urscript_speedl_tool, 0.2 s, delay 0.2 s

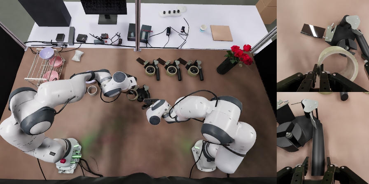R 109 1157 355, -1 83 56, 100 0 1, 43. L -78 1030 419, 7 99 13, 92 -1 -39, 9. Camera 1182, 1 92 38, 100 -1 0

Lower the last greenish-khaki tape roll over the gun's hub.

speedl(in_tool([0.000, 0.000, 0.000, 0.00, 0.00, 0.00]), a=5) # right
rq_move(130) # right
speedl(in_tool([0.018, 0.045, 0.059, 0.00, 0.00, 0.04]), a=5) # left
rq_move(254) # left
